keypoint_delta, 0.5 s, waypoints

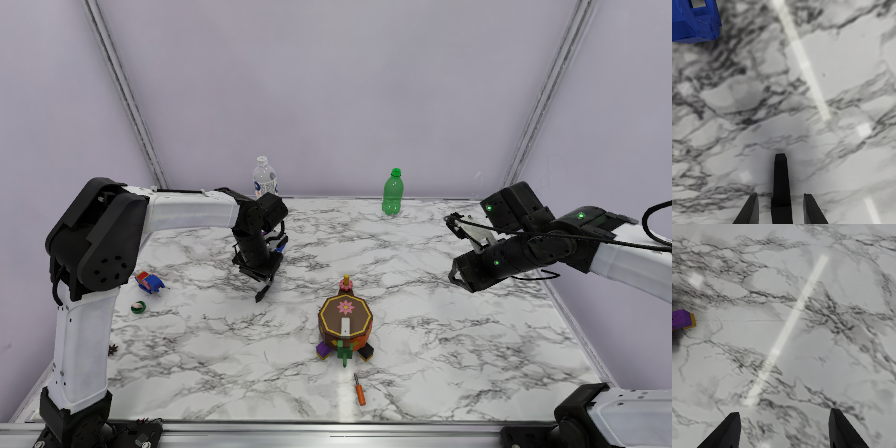R 258 481 427, -24 85 47, 89 0 46, 48. L -169 620 528, 6 99 12, 91 -1 -41, 29. Camera 659, 1 64 77, 100 -1 0

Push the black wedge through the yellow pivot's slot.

R500500500496500498504500502 L502523503494500500502499496
